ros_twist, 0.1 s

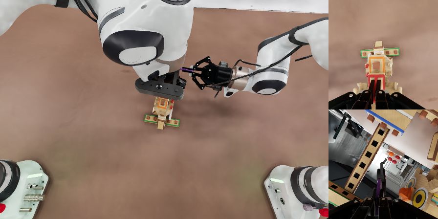R 405 -95 205, 16 99 1, -83 15 -53, 6. L 290 -14 240, -1 0 -100, 22 97 0, 6. Camera 5 1 790, 37 -2 -93, 2 -100 3

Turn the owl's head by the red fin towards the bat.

right_twist: {linear: {x: -0.021, y: 0.004, z: -0.008}, angular: {x: 0.08, y: 0.44, z: 0.00}}
right_gripper: {position: 0.000}
left_twist: {linear: {x: 0.000, y: 0.000, z: 0.000}, angular: {x: 0.00, y: 0.00, z: 0.00}}
left_gripper: {position: 0.000}
